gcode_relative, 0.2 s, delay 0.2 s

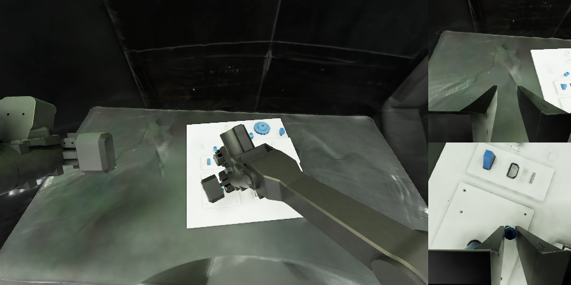R 387 -43 54, 37 20 -91, 47 -88 0, 10. L 352 253 267, 75 0 -66, 2 -100 2, 21. Camera 153 -3 551, 59 2 -81, 2 -100 -1

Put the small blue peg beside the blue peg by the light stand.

T1 G91 G1 X0.1 Y0.0 Z-3.2 A0.0 B0.0 C0.0 S5.9
T2 G91 G1 X0.0 Y0.0 Z0.0 A0.0 B0.0 C0.0 S21.4
